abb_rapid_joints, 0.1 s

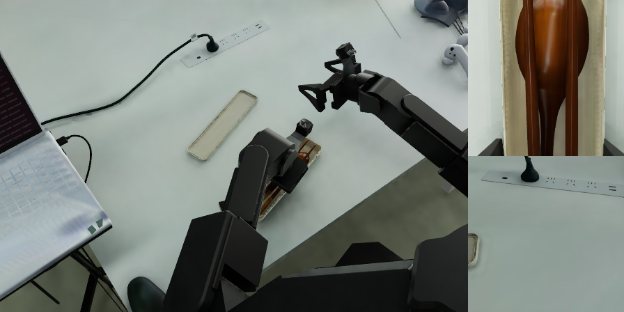R joints 3 5 -2 -105 -4 -1 31, 451 -236 94, 94 -2 -33, -2 -100 2, 99. L joints 45 -22 -74 89 47 -26 -67, 362 -4 28, 2 -33 -94, -100 -4 0, 53. Camera 118 431 814, 37 -42 -83, -74 -67 1
T_ROB_R: MoveAbsJ [3.2,5.1,-1.9,-104.9,-4.1,-0.7,31.2], vmax, fine, tool0;
T_ROB_R: g_MoveTo 99.3;
T_ROB_L: MoveAbsJ [45.0,-22.0,-73.6,89.3,46.9,-25.7,-66.5], vmax, fine, tool0;
T_ROB_L: g_MoveTo 52.6;

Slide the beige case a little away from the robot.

T_ROB_L: MoveAbsJ [47.0,-21.9,-72.3,88.3,49.2,-27.2,-66.5], vmax, fine, tool0;
T_ROB_L: g_MoveTo 12.2;
